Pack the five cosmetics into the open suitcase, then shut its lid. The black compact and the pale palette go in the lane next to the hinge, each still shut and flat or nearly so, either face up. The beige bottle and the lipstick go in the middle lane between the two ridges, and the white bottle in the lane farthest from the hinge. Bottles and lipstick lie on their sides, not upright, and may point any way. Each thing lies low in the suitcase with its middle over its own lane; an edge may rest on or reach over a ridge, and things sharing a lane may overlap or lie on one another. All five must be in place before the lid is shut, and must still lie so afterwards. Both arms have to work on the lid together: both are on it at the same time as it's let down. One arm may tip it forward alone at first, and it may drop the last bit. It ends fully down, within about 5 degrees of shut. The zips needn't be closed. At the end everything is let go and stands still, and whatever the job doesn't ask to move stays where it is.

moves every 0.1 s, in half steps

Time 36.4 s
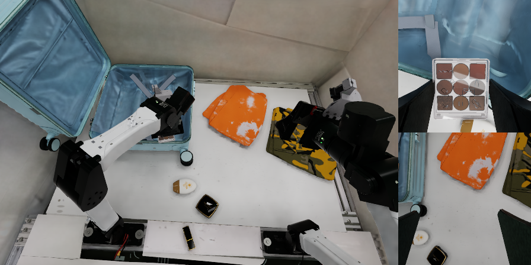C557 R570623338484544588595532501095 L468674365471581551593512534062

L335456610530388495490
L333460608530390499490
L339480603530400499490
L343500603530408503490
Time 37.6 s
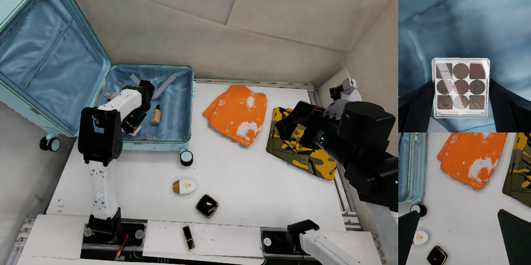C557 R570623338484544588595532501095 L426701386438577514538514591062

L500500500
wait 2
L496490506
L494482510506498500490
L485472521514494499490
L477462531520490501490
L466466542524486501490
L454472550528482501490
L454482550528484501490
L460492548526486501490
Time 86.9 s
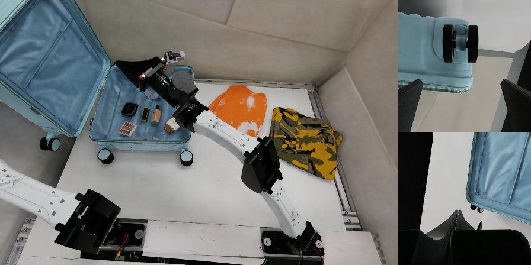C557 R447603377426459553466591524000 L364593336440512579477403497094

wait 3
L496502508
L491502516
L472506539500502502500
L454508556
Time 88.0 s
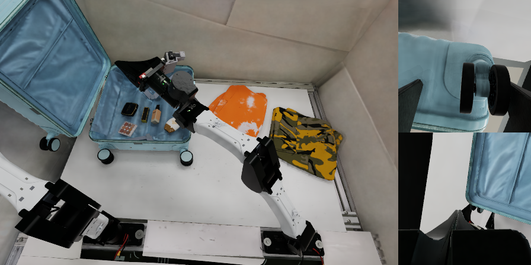C557 R447603377426459553466591523000 L355601350443517581473404501094

L488456507507494514500
L492458502507496512500
L496464502504498510500
L500468500504498508500
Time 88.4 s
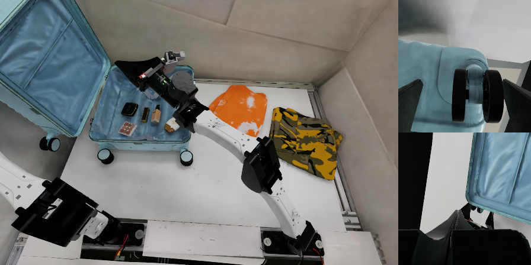C557 R447603377426459553466591523000 L353599351441514580475403499094

L502468500504500508500
L504468498504500508500
L504468498504500508500
L504472498502500508500
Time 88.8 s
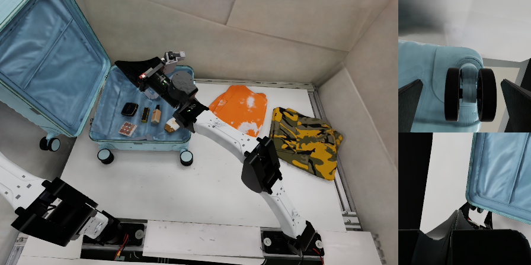C557 R447603377426459553466591523000 L353597351441512580477403498094

L502482498
L502494498
hold
L500504500
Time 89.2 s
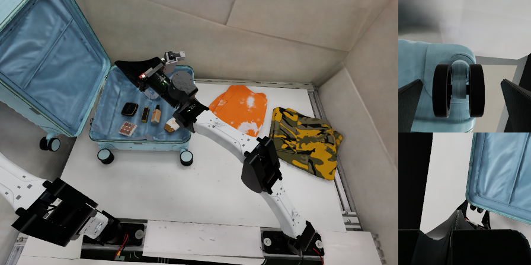C557 R447603377426459553466591523000 L353595351441510580479402497094

L500504500
L500504500
L500504500
L500504500
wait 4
L500504500500500498460
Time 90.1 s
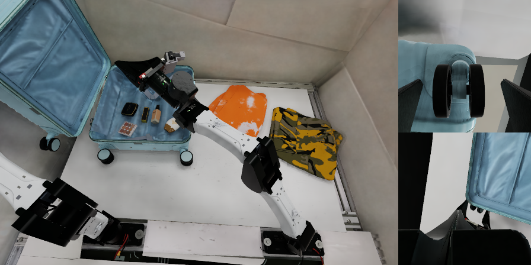C557 R447603377426459553466591523000 L353595351441510580479402498094

L500504500500500498460
L500504500500500498460
L500504500500500498472
L500504500500500498476
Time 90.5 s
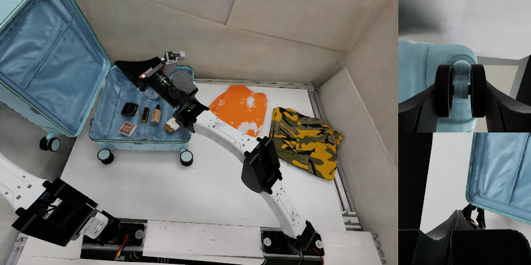C557 R447603377426459553466591523000 L353595351441511580479402498046

L498500500502500500484
L500500500502500500484
L500500500502500500484
L512496495502504502490
L524492493502508506490
L558482491505520516490
L594472490507532526490
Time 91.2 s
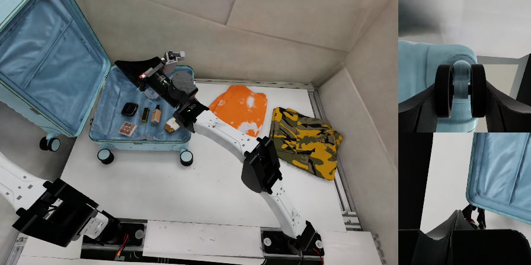C557 R447603377426458553466591524000 L354595351441509580482402497046

L638464488508546536490
L672460488508560542490
L686466490504566548490
L690474491500570550490
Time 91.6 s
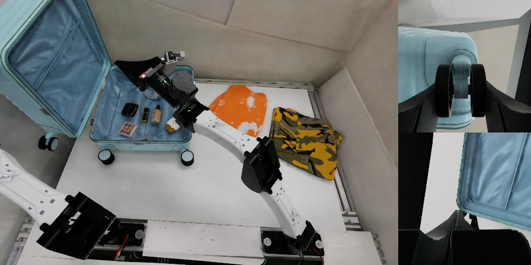C557 R447603377426458553466591524000 L369590349454497589497400496046

L688486494496570550490
L690496493492570552490
L692508491488570553490
L694520491486570555490
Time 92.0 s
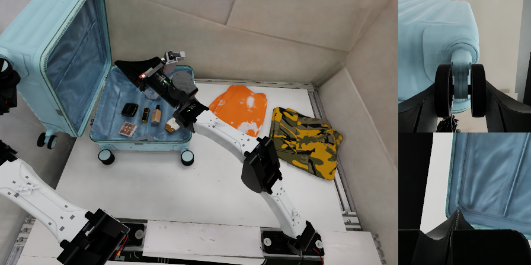C557 R447603377426458553466591524000 L394588348482492598521402495046

L690532491482570555490
L682542490480566555490
L658546489480558549490
L632548490478550543490
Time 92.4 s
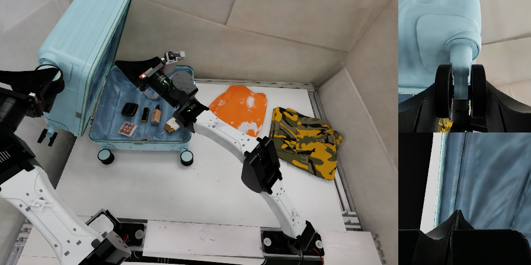C557 R447603377426458553466591524000 L420592348513499599542410494046

L592540492483536533490
L566530491487526527490
L536518492493514516490
L518514493494508510490
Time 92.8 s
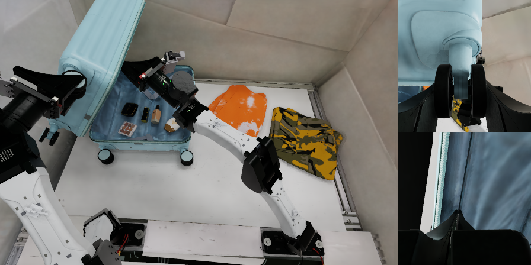C557 R447603377426458553466591524000 L430595348525507597551414493046

L508510494496504506490
L506508494496504504490
L506508496496504504490
L506508496496504504490
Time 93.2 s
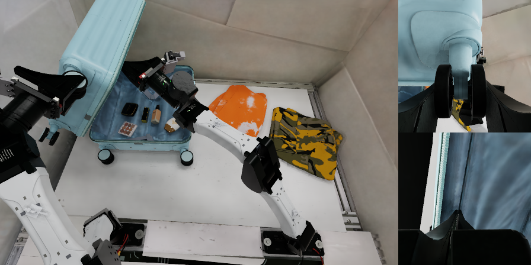C557 R447603377426458553466591524000 L430596348525507596553415493046

L506508496496504502490
L506508496
L506508496
L506506496
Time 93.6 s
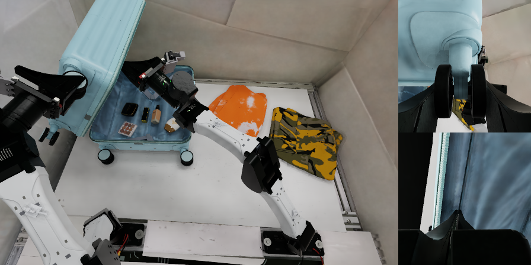C557 R447603377426458553466591524000 L430596348525508596554416493046

L506508496
L506506496
L506506496496504496490
L506506496496504496533
L508506496496504496533
L508506496496502496528
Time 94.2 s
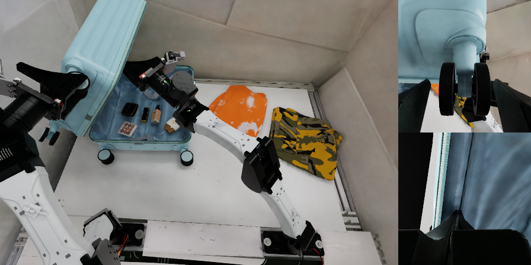C557 R447603377426458553466591524000 L431597347527510596554416494076

hold
L500492500
L500490500
L500490500
L490484496504494500500
L478476493504490500500
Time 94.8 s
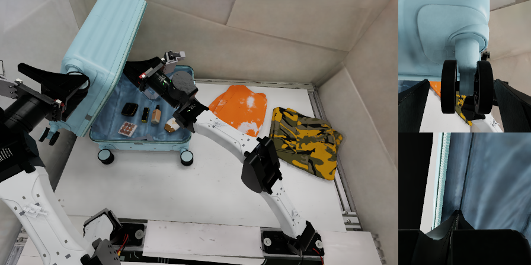C557 R447603377426458553466591524000 L431597347527511596553415495077

L447456486504480502500
L421440482502472502500
L392432497498468502500
L380436513494472500500
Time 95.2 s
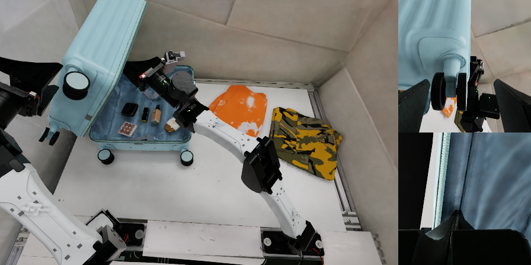C557 R447603377426458553466591524000 L420584343511506599558419498077

L392476557488488499500
L410514588486502497500
L442552625486520499500
L459570650486530505500
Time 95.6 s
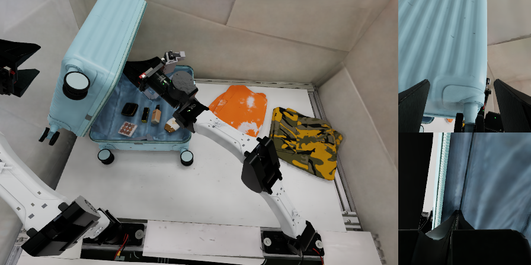C557 R447603377426458553466591524000 L407586358516513598555416503077

L480560643495530512500
L488552633501528518500
L510550588505522518500
L530542549509522518500
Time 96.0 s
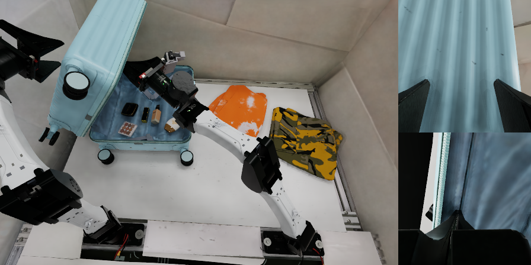C557 R447603377426458553466591524000 L407597378532518593556417497077

L537530518509516516500
L532526503509512512500
L530522497502510504500
L526520497498510500500
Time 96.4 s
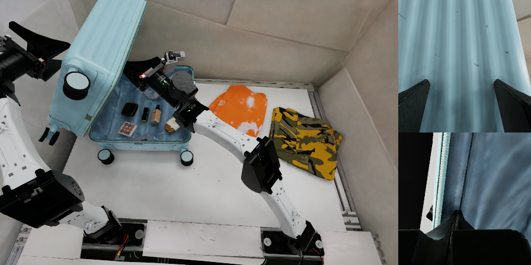C557 R447603377426459553466591524000 L409598380533515593562422490077

L524520497496510496500
L524520497494510494500
L524520497494510494500
L524520497494510494500
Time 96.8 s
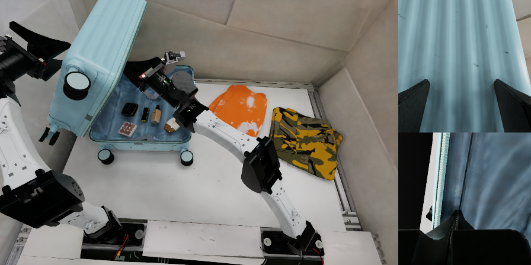C557 R447603377426459553466591524000 L409598380534515593562422490077

L524520497494508494500
L522520497494508494500
L520520497492508494500
L520520497492508494500
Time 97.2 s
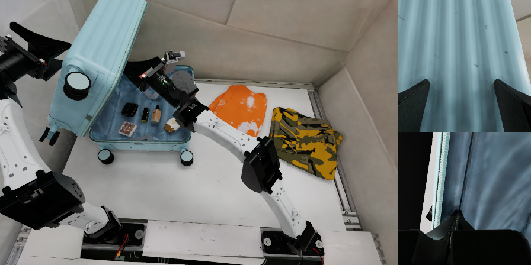C557 R447603377426459553466591524000 L409598380533514593563423489077

L520520497492508494500
L520520497492508494500
L520520497492508494500
L520520497492508494500
L520518497492508494500
L520520497492508494500
L520520497492508494500
R506504500 L528522495492508496500
R510508500500502498500 L536526494492508498500
R528522501498504496500 L554534492490510504500
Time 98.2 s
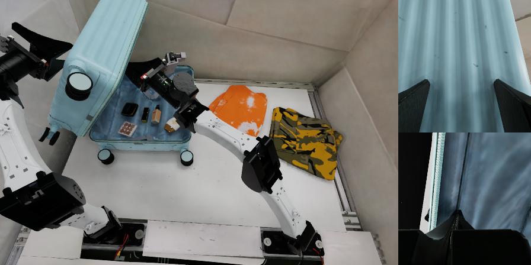C557 R448605378426458553466591524000 L411599380533514593564424489077

R542526496496506492500 L566540491490512508500
R554540492491506486500 L578546490489516515500
R557544487491504484500 L582552490487516517500
R561542483493502486500 L576554493487512517500
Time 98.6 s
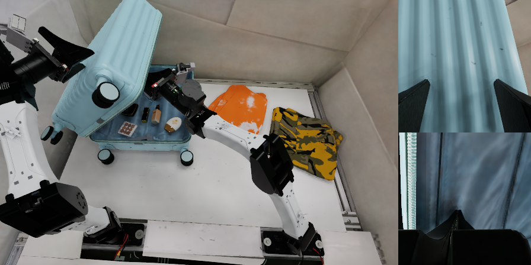C557 R455620381425471560476596516000 L425603379542518589568429482077

R573514481500500494500 L558552495489504523500
R579490472506498500500 L542550498491498526500
R579478468510496502500 L532546503493494530500
R577476469510494504500 L528546505495494532500
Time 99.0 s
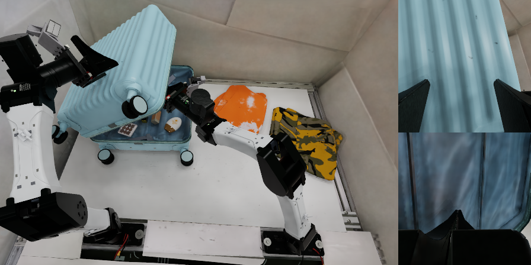C557 R464636381424486563487599506000 L438609378548526584574436477077

R575468471512494505500 L524546505495492532500
R573462471514494507500 L522548507498492534500
R573456473516496509500 L518548509498490536500
R571452475518496509500 L516550509498490536500
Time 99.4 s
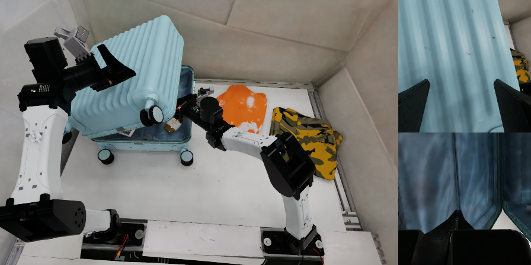C557 R471650380423497563495600498000 L447615377549533581579445474077

R569448479521496511500 L517552511498490536500
R561454481520494509500 L513554513498490536500
R555468481516494507500 L511554516498490536500
R551470486516494507500 L511556518498490536500
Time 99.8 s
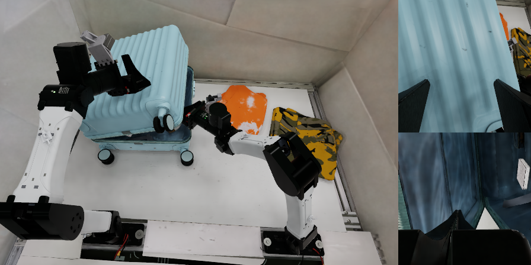C557 R480662379423506563502600493000 L458623376547542577586459470077

R549470488516494509500 L511560518498490536500
R546474492518494509500 L507562524498488536500
R540484492516494507500 L505562526496488536500
R530494491516492505500 L505560532496488536500
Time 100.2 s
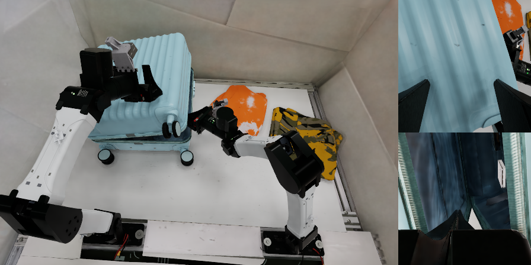C557 R487670379423511563506599490000 L466630376544549575590472466077

R524510493512492503500 L504560536494488538500
R518516493512490503500 L500558536494488536500
R512520495510490504500 L496550536494486534500
R511494487514490507500 L483532533497484526500
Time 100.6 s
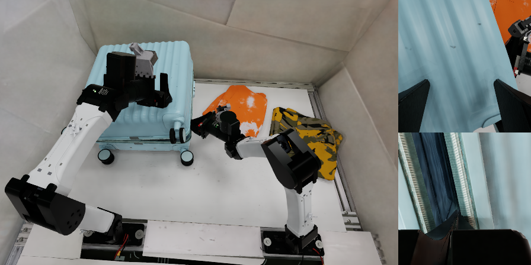C557 R491679380423515562509599487000 L472638377539557572592484464077

R511476481516492509500 L475520531499484522500
R523480473514494507500 L473520529497484518500
R530482465512492505500 L473518529497484516500
R540482456510492504500 L475518529497486516500
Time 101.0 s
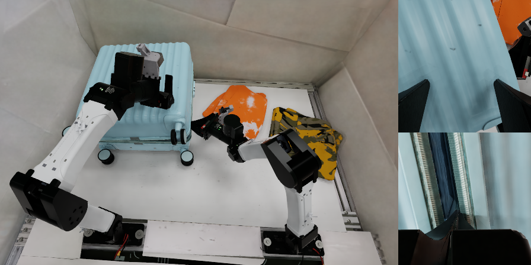C557 R494679378422510562507599492000 L473640378535560571592489464077

R548482450506492502500 L477518527499486516500
R554480446504492502500 L479516527499486516500
R556478443504492502500 L479514527499486516500
R556470443506492504500 L477504527501486514500
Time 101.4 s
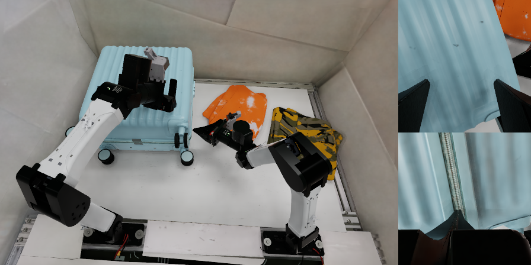C557 R502681371422513561508599489000 L475645377533565568593492463077

R554452450510494506500 L473488529507486512500
R550436458512496505520 L469460525510486508500
R546430464510496504520 L469446521510486506500
R537422468510496504540 L464420512510486504508
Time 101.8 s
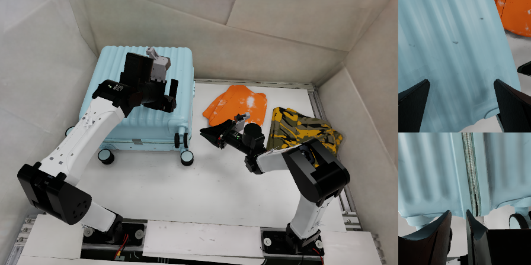C557 R509673366421508561505600493022 L475643376532566568593494463078

R533428470506496500537 L462402504510486504508
R525444475500496498540 L460404496508484506516
R523462479494496494540 L458412492504484506510
R517484483492498494538 L460440496502484508507
